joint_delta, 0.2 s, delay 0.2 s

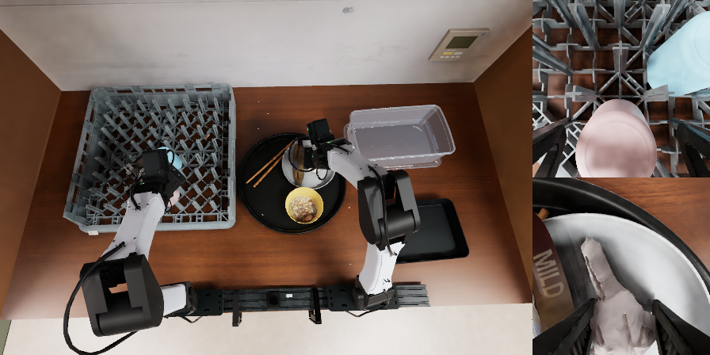R joints 14 119 76 -29 7 18, 438 -159 22, 34 -3 -94, -8 -100 1, 50. L joints 8 86 51 -29 -19 -35, 332 342 99, 37 36 -86, 72 -70 1, 92. Camera 34 29 919, 36 -1 -93, -3 -100 0

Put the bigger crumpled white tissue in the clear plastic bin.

R441389570397457403459 L379439582430506652457
